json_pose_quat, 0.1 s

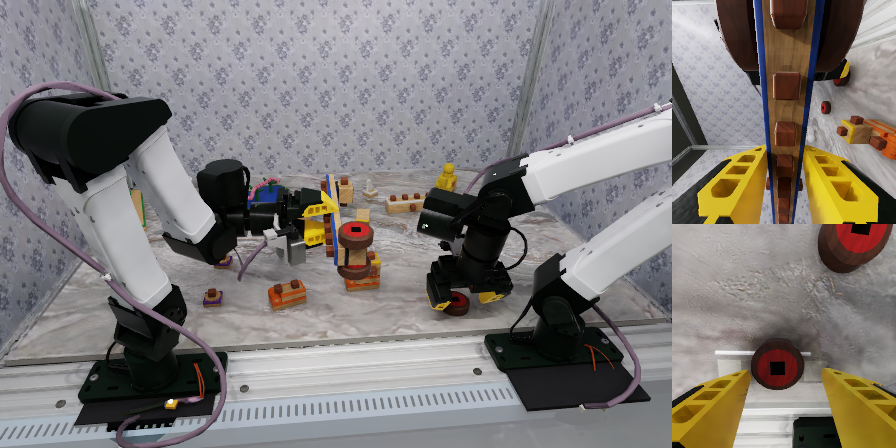R 105 -194 28, 25 -2 -97, 1 -100 3, 72. L 169 33 168, -3 -100 -1, 1 1 -100, 31. Camera -441 78 510, 86 -8 -50, -9 -100 0
{"right": {"position": [0.105, -0.194, 0.028], "rotation": [0.012, 0.992, 0.007, 0.126], "gripper": 0.072}, "left": {"position": [0.169, 0.033, 0.168], "rotation": [0.009, -0.014, -0.710, 0.704], "gripper": 0.031}}

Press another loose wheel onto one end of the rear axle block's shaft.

{"right": {"position": [0.113, -0.187, 0.016], "rotation": [0.000, 0.992, 0.015, 0.127]}, "left": {"gripper": 0.000}}
